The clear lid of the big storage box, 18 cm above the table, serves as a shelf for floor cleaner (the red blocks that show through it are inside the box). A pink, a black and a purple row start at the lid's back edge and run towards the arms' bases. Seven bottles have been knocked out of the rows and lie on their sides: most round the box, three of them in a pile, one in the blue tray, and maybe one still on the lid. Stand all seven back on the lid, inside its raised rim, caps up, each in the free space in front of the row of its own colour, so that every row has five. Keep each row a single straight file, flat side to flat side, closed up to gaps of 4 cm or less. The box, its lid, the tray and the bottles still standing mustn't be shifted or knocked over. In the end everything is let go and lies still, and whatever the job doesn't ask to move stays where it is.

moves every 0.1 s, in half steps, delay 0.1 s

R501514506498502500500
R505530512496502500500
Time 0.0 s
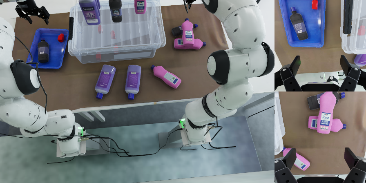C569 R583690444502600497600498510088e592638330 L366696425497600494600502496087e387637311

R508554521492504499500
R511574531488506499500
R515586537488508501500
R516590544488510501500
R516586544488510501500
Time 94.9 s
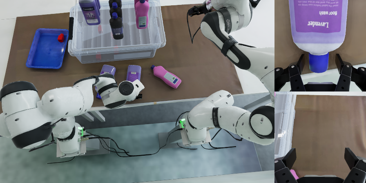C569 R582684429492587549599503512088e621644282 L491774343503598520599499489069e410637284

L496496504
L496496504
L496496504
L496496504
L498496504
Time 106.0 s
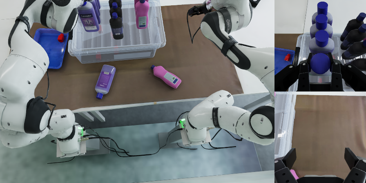C569 R582684429492587549599503512088e621644282 L430672446493569572600500510038e402635285

hold
L496498496
L497498494
L497500494
L497500494
L496512500
L498522504
L498526504
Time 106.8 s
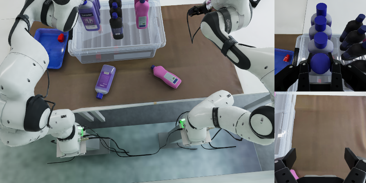C569 R582684429492587549599503512088e621644282 L430672447493569572600500510038e402635287

L500532504
L502534502
L502530502
L502528500
L500526500
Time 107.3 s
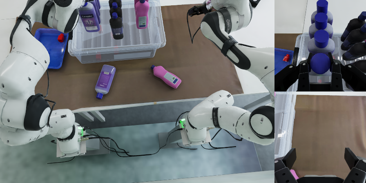C569 R582684429492587549599503512088e621644282 L429675448493569572600500510038e402635288

L500526500
L500526500
L500524498
L500522498
L500518498
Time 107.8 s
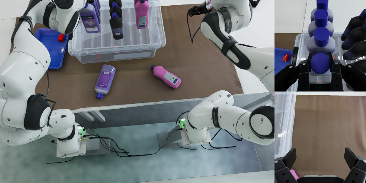C569 R582684429492587549599503512088e621644282 L429678448493569572600500510038e402635288

L500514498
L500514498
L500514498
L500514498
L500514498
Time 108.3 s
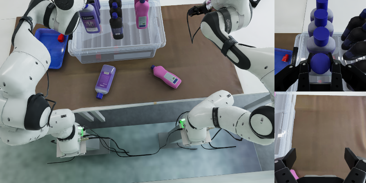C569 R582684429492587549599503512088e621644282 L429678448493569572600500510038e402635288

L500514496
L500514496
L498514496
L499514494
L501514494
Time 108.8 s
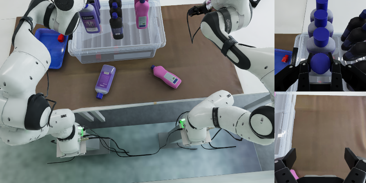C569 R582684429492587549599503512088e621644282 L430678448493568573600499510038e402635288

L501514494
L501514494
L499514494
L499514494
L499514494
L499514494
L499514494498500500540
L499512494498500500540
L498512496496500500540
L500506498498500500540
L500492502500500500527
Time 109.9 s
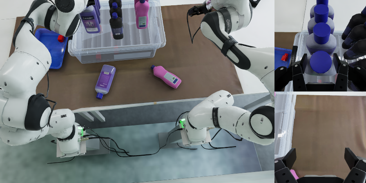C569 R582684429492587549599503512088e621644282 L429681447493569572600500510074e402635288

L502486502502500500514
L502486502
L502486502
L500488502
L500492502
